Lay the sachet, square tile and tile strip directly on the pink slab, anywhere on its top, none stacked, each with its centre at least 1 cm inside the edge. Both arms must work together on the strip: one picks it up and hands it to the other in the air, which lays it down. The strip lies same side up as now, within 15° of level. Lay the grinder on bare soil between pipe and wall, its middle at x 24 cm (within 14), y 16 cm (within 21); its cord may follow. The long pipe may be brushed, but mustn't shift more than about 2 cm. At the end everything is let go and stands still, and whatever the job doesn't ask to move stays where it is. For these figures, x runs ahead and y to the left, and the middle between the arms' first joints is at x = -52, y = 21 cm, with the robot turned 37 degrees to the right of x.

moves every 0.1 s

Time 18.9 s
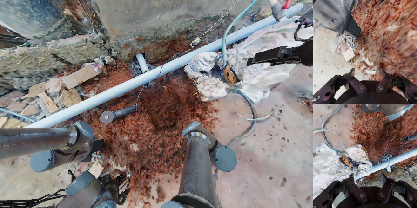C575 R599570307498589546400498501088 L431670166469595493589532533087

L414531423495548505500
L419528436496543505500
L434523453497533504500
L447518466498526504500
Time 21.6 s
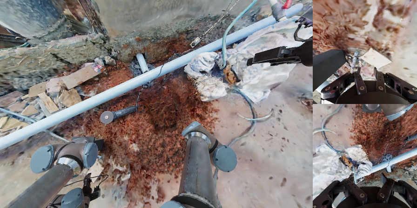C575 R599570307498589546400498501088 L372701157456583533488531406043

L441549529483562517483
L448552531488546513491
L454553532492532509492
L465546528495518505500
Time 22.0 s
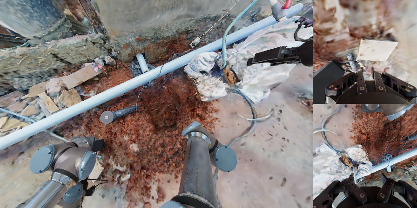C575 R599570307498589546400498501088 L359714164462583541447517417030

L474538524497510503500
L484525517499504501500
L491515511
L495508506
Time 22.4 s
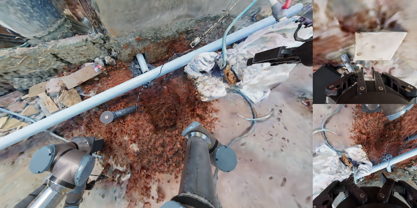C575 R599570307498589546400498501088 L354721169463583542442515420030

L498504503
L499502501
hold
hold
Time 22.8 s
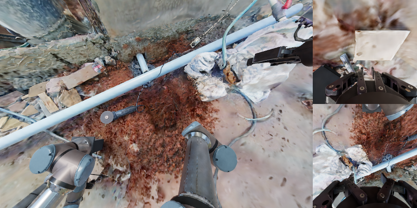C575 R599570307498589546400498501088 L353722169463583542442515420030

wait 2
L500507500
L500515500500501500500
L500520500
L500521499
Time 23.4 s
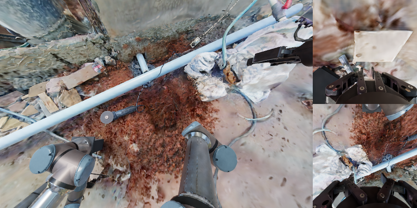C575 R599570307498589546400498501088 L353724170464583543442516420030

L501519499
L501517499
L501512499
L501508499
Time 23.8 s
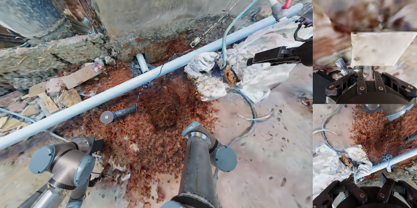C575 R599570307498589546400498501088 L354728169464583543441516420030

L504504498
L507501496500502499500
L511499497500504499500
L513498498500506500500
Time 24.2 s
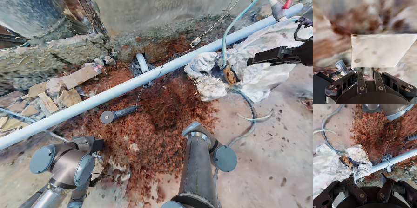C575 R599570307498589546400498501088 L355729169465583544440516421030

L514497499500508500500
L514497500500509500500
L515497500500509500500
L515497500499510500500
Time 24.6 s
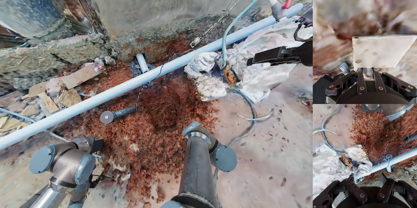C575 R599570307498589546400498501088 L358728169467583546436516425030

L516497500499510500500
L516497500499510500500
L516497500500510500500
L516497500500510500500
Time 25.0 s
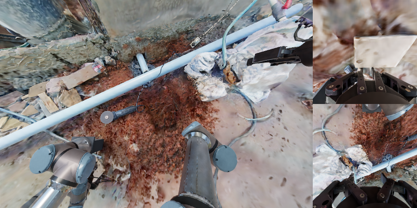C575 R599570307498589546400498501088 L362727170471583548430516430030

L515497499500509500500
L514497499500509500500
L511498499499507500500
L507499499499505500500
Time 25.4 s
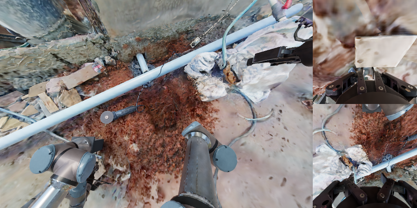C575 R599570307498589546400498501088 L365727170475583551425516436030

L503489499
L500478500500501500500
L500474498503494499500
L500474497506488499500
